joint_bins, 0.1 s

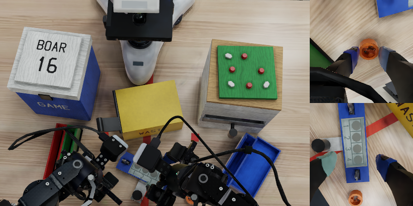R joints 6 33 -52 98 20 11 -40, 190 -26 57, 22 42 -88, 89 -46 0, 57. L joints -10 -31 49 93 -25 9 66, 178 106 19, 8 -7 -99, -63 -78 0, 28. Camera 58 -25 903, 33 1 -94, 4 -100 0

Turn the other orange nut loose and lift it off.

128 128 128 128 128 128 128 146 128 128 128 128 128 128 128 0
